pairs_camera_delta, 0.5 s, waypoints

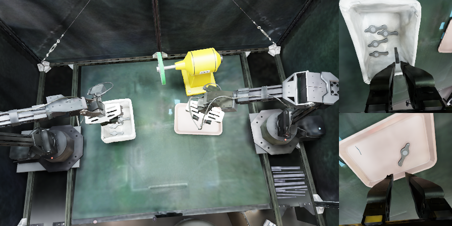R 141 32 1018, 1 33 94, 93 34 -13, 24. L -223 34 964, 30 24 92, 94 -26 -23, 9. Camera 1044, -1 -32 -95

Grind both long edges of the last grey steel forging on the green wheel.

R: position x=+7 y=+5 z=+14 rotation rx=+0.1 ry=+4.1 rz=+8.7 grip=+1 | L: position x=-1 y=+5 z=-11 rotation rx=-1.2 ry=-1.1 rz=+2.0 grip=+14
